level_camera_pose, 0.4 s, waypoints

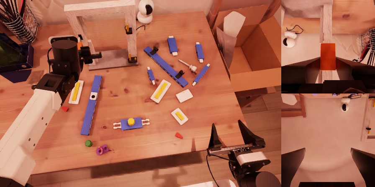R 285 580 141, -14 4 99, -99 -2 -14, 88. L -221 533 408, -12 50 86, -99 0 -13, 28. Camera 752, 0 91 40, 100 0 0
R571645285486504599401498486088 L445633352488550586401500487028

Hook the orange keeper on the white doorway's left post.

L446634353489549587401501487000
